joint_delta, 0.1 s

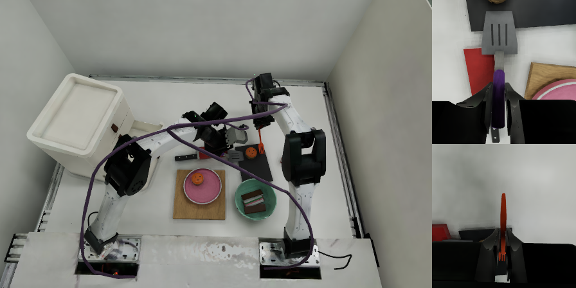R joints 11 126 105 -49 2 3, 470 -217 86, 33 2 -94, 12 -99 3, 7. L joints -41 130 106 -43 20 37, 355 -59 64, 4 -50 -86, -99 -13 3, 16. Camera -89 -42 963, 47 0 -88, 3 -100 2

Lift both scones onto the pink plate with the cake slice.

R504527501516491496493 L495495496503479498484
